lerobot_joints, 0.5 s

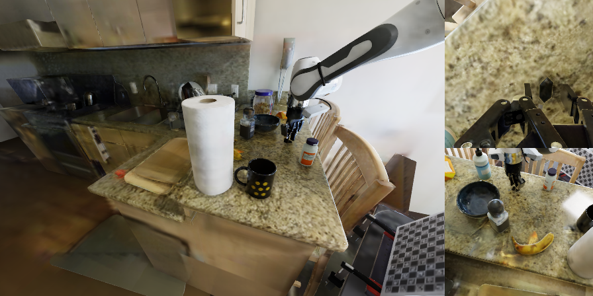R joints 6 15 -17 -113 5 126 -6, 583 -101 18, -3 0 -100, 13 99 0, 41. Camera 280 559 378, 67 -52 -53, -63 -78 -2
{"j1.pos": 6.1, "j2.pos": 14.6, "j3.pos": -16.8, "j4.pos": -113.3, "j5.pos": 5.1, "j6.pos": 125.6, "j7.pos": -6.5, "grip.pos": 47}

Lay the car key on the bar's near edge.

{"j1.pos": 6.3, "j2.pos": 13.8, "j3.pos": -16.9, "j4.pos": -115.2, "j5.pos": 5.1, "j6.pos": 128.3, "j7.pos": -5.2, "grip.pos": 48}
